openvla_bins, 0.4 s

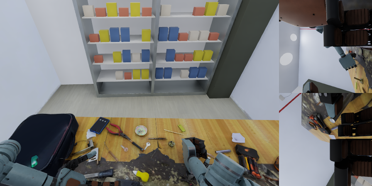R 310 296 609, 100 8 2, -1 40 -92, 8, tips -70 -81 99, -71 -105 108, -44 -102 97, -14 -81 61, 5 -92 52. L -128 262 443, 75 -63 -20, 65 76 8, 147, tips -82 47 121, -117 209 88, -92 222 82, -12 82 61, 8 92 53. Base. Camera 666, 0 -79 -61

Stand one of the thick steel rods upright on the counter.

129 127 130 129 128 125 12 128 128 128 128 128 128 128 128 128 128 128 128 128 128 128 128 128 128 128 128 128 254 128 128 128 128 128 128 128 128 128 128 128 128 128 128 128 128 128 128
